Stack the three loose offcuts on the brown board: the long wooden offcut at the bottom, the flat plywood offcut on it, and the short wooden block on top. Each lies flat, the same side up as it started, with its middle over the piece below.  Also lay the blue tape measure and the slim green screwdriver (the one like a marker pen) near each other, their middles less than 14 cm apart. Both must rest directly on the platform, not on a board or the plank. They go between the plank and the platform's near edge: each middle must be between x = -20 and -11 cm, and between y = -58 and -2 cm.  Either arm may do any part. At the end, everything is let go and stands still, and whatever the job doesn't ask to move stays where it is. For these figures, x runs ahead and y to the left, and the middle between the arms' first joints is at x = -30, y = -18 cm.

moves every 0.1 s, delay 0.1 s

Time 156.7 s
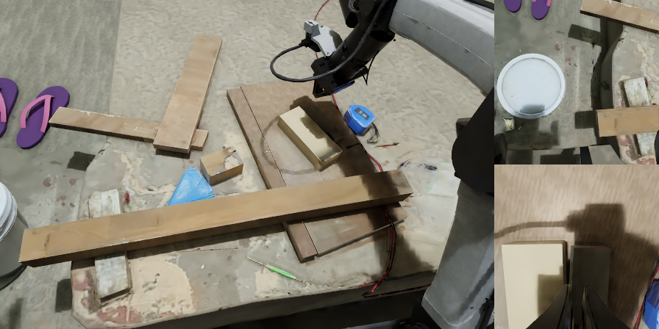C558 R541613364484596523582500557005 L403563293496591542599498512098

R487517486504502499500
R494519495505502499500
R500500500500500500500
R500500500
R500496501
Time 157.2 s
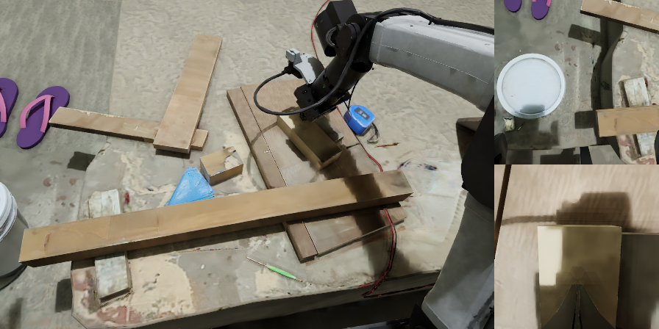C558 R536622357484597519581501558000 L403563293496591542599498512098

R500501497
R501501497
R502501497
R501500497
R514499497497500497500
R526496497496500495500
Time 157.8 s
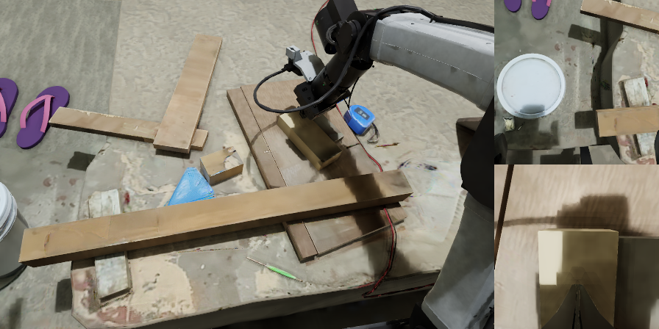C558 R536622357484597520581501558000 L403563293496591542599498512098

R538498502496500494500
R546500509497502494500
R539509511498502494500
R527518509498502494500
R514521503498500495500
